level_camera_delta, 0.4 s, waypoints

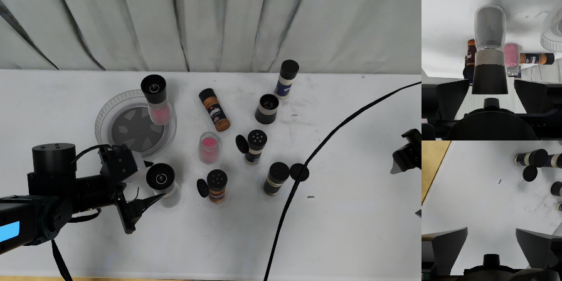R 296 471 142, -5 97 25, -49 -24 84, 68. L -115 596 203, 78 51 36, -42 -1 91, 67. Camera 719, -1 90 44, 100 1 0

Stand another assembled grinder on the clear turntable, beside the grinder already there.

R500500500500500500501 L473516488504506487514
